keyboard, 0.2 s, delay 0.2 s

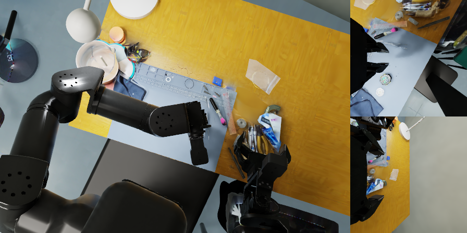R 248 1031 -11, 23 56 80, 95 3 -30, 107. L 55 1224 34, 0 100 0, -99 0 -17, 31. Camera 1281, 0 100 4, 100 0 0

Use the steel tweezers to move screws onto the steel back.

L> d10 f2 s1 e2 x5
